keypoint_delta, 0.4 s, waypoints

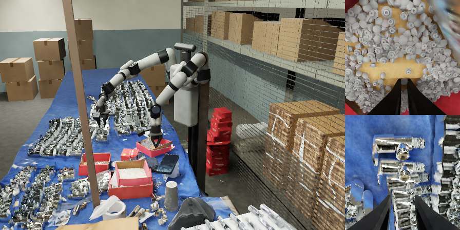R -443 715 1776, 1 100 -2, -100 1 5, 29. L -97 788 1631, 0 100 0, -16 0 99, 7. Base. Camera 808, 0 34 94, 100 0 0

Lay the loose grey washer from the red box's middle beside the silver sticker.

R500500500495500500504500499 L504452502508501497503501505 B500500500
